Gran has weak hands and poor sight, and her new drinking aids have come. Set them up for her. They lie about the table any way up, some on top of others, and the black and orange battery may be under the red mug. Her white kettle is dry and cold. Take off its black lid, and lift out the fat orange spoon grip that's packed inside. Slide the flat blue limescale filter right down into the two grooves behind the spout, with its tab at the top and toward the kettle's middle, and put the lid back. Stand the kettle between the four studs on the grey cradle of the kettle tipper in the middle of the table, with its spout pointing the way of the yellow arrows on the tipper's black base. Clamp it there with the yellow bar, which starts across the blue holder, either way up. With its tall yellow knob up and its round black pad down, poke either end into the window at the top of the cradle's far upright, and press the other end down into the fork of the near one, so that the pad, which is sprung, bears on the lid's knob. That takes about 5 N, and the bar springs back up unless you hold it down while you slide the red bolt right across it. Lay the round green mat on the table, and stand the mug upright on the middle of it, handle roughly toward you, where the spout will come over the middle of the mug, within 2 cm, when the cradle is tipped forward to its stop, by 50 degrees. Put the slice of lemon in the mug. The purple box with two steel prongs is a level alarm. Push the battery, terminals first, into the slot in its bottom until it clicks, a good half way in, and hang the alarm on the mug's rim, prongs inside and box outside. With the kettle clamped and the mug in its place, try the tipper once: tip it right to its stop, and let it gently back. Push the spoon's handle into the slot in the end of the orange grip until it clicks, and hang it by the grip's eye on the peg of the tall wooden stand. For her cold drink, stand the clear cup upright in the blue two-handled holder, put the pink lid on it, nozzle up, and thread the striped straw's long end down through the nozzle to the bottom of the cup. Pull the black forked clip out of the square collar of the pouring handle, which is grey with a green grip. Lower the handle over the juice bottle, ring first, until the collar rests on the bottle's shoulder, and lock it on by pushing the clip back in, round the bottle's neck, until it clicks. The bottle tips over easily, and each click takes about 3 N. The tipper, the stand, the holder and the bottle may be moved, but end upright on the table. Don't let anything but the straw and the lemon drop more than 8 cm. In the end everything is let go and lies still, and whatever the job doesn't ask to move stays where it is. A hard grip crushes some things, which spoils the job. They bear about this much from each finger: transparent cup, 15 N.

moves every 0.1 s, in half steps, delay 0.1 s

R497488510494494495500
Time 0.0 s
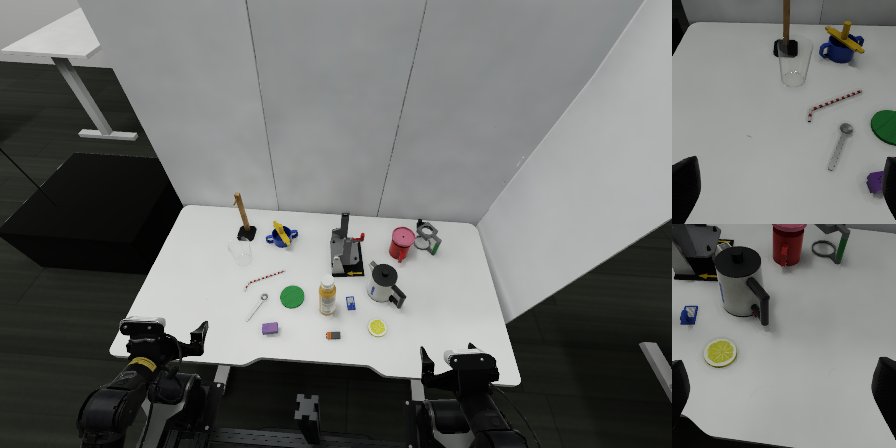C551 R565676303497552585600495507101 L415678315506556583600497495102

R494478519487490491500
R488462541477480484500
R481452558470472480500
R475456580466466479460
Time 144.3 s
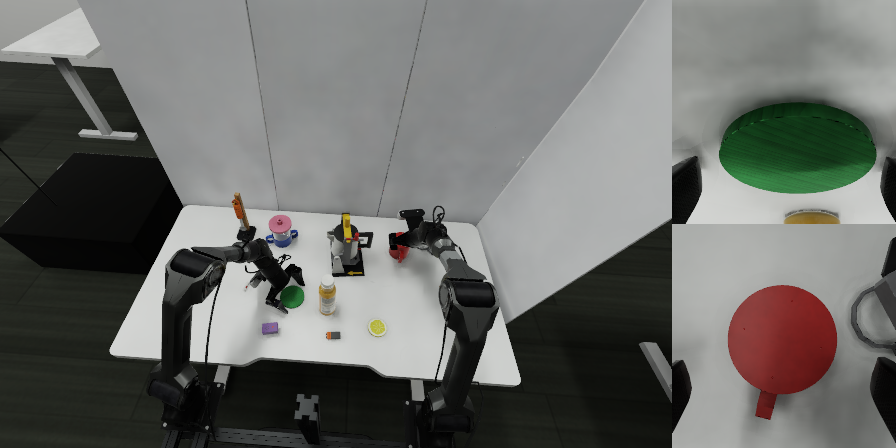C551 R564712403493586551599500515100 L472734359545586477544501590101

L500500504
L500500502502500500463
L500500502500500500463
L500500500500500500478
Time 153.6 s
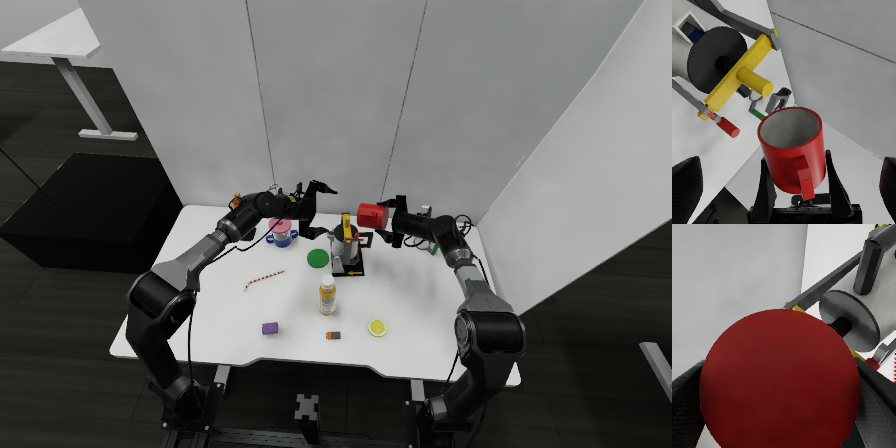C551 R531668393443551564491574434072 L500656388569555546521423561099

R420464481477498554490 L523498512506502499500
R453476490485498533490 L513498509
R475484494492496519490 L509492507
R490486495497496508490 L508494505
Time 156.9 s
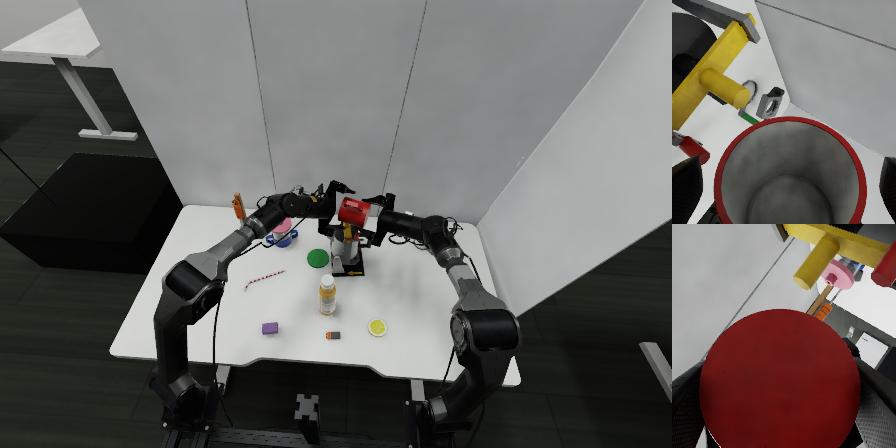C551 R518663390430540559472560425072 L512663395571554546522421558092

L500500500500502500471
L500500500500502500485
L500500500500500500485
L500500500500500500485
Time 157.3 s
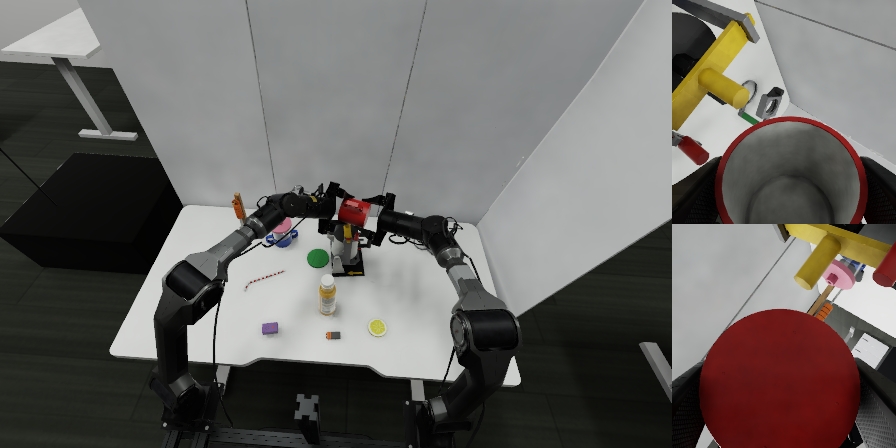C551 R519663390430540559472560426072 L512663395571553546522421558072

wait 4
R500500498498500500521
R500502500498500500521
R500502500498500500514
R500512498 L498490498
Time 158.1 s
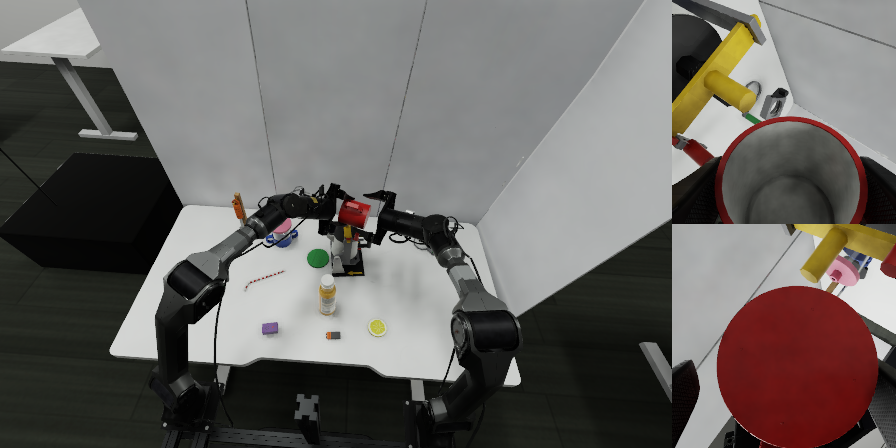C551 R518661391430539560471561426091 L513664395571555545523422558072

R500514498 L498488500
R500514498 L498488500
R500512498 L498488500
R500512498 L498490500
R500512498 L498490500
R500510500 L498492500
R500506500 L498494500
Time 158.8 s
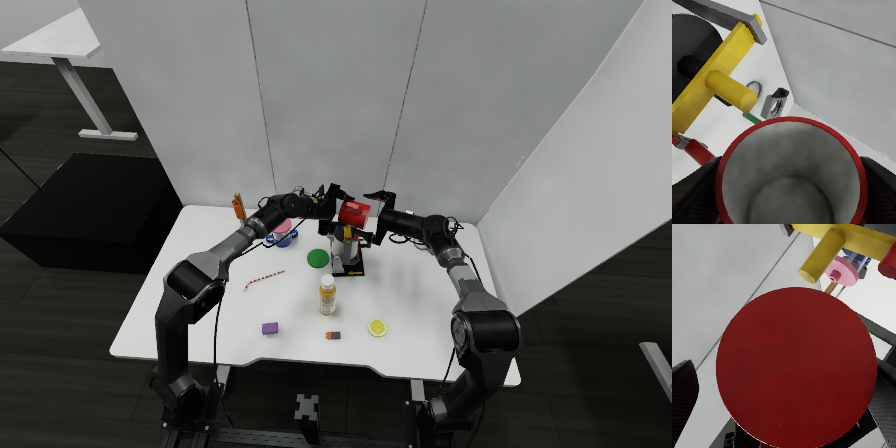C551 R518662390430540560471560426091 L512664395571555545523422558072

R500504500 L500496500
hold
hold
hold
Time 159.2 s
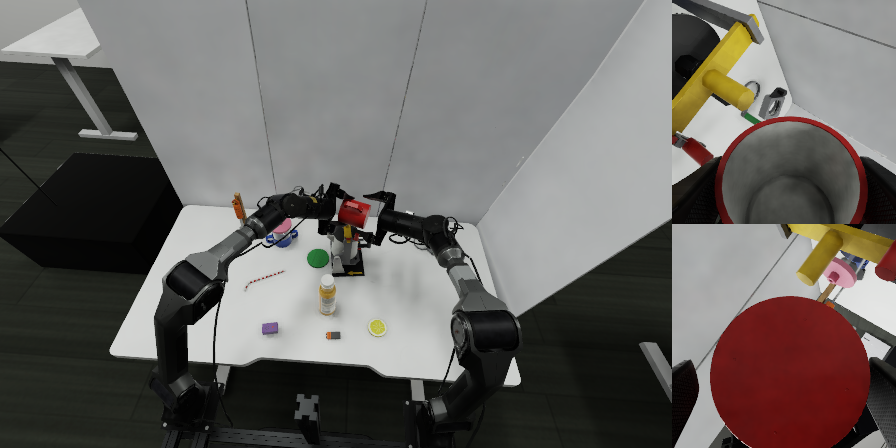C551 R519662390430540560471560426091 L512664395571554545523422558072

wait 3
R519490486 L477502514508494505490
R538482471 L452504528519488512490
R571472444511498489500 L411502544536480523490
R600462425522496476500 L380498557551476532490
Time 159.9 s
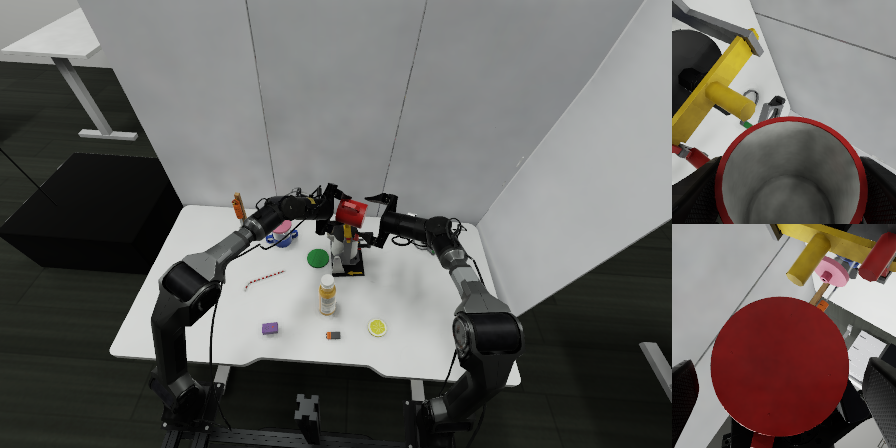C551 R521662387430541558472559424091 L509664396568554550523419554072

R611476412540488448500 L364498558566480544490
R612494408550484429500 L362498554577488556490
R605514409555478415500 L391514538578506566490
R599524409554474409500 L418530525572520572490
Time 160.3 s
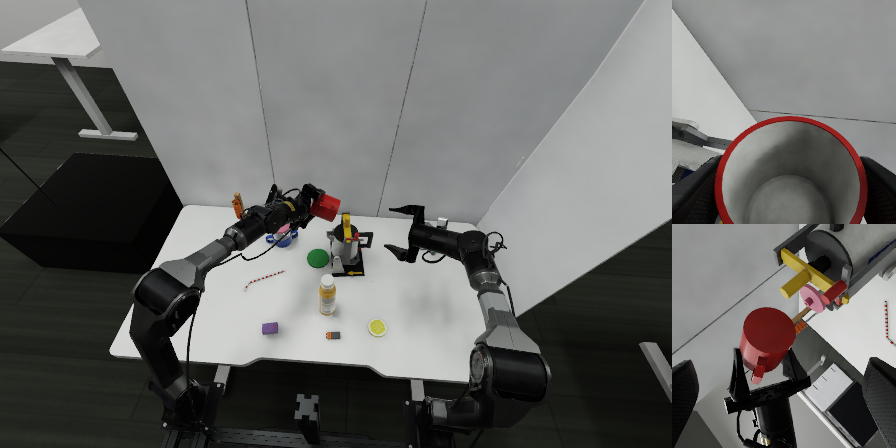C551 R539659373438547563495578437091 L488666404549546574540413528072

R591532410550470405500 L455558516563534577490
R584538408546468404500 L481580510555542582490
R578544405540464400500 L502600504549550584490
R574548401534462401500 L512624501543554585490
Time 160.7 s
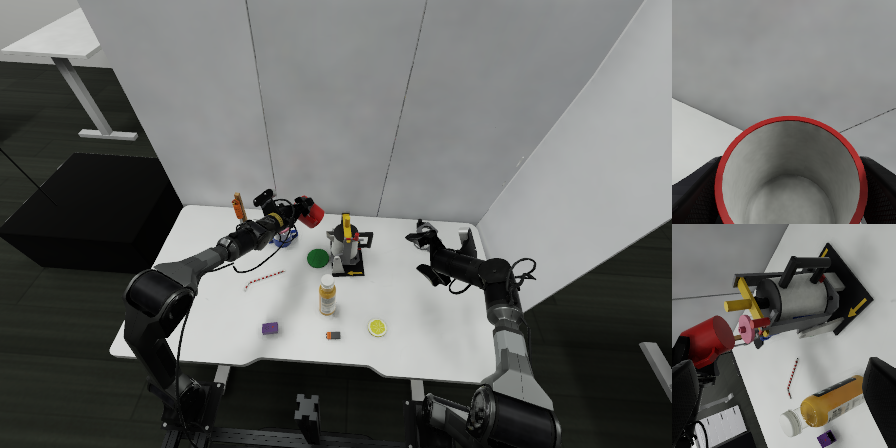C551 R554665358454558567546580463091 L479675406546539580574433490072

R570552400527458399500 L519644490537558583490
R565556398521456400500 L521650482535562581490
R558560403514454404500 L528640474532560569490
R552562405508456407500 L531630469529556560490
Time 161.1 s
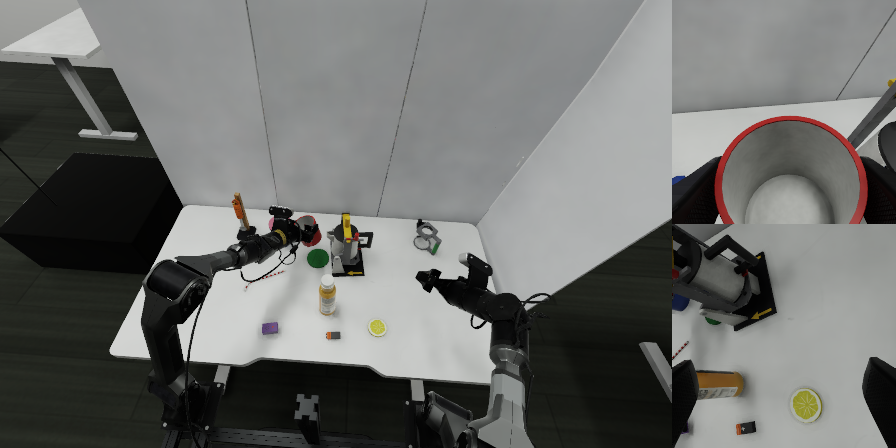C551 R565675340472569567588546489091 L481697403553546572585476453072

R541552420503460421500 L538602479519540538490
R534544433500466434500 L543578488510524523490
R523524462501480460500 L534546495505512510490
R513510483502490480500 L524522500504506504490
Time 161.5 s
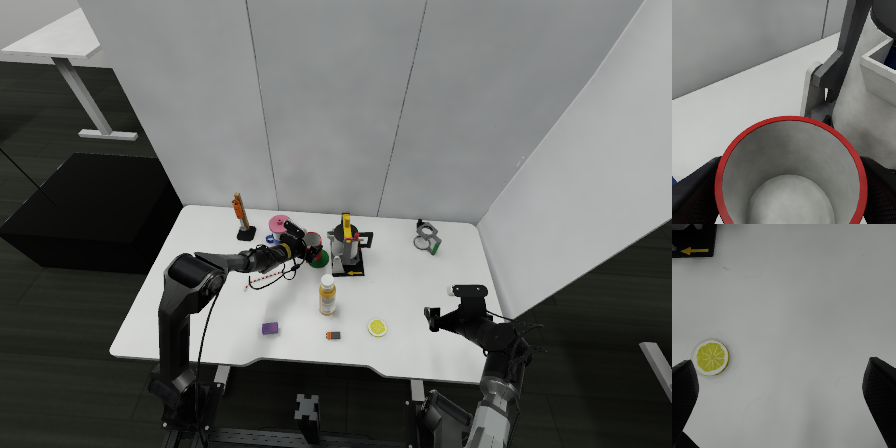C551 R572683327488576563599507511091 L485714399556551565576498435072

R506500495503498492500 L512506503
R504498500 L508504503
R502496500 L508506501
R504496500 L508508501
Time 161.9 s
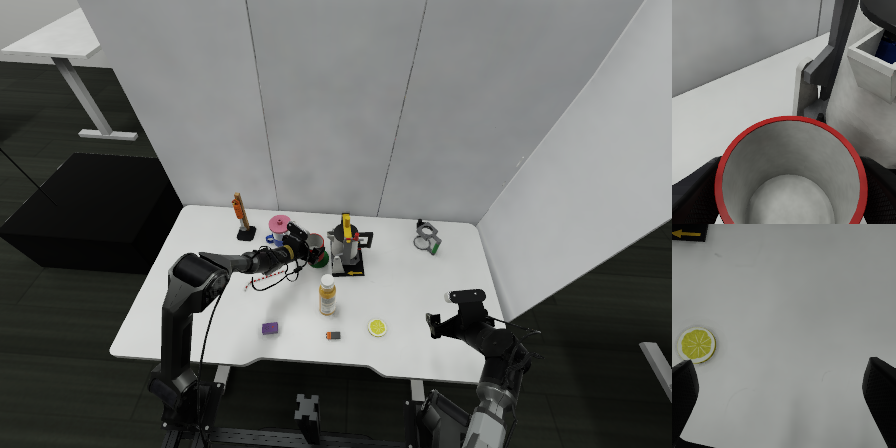C551 R573684326490577563599501514091 L487714399557551565576499435072

R504496502 L506506501
R504498502 L504506500
hold
hold
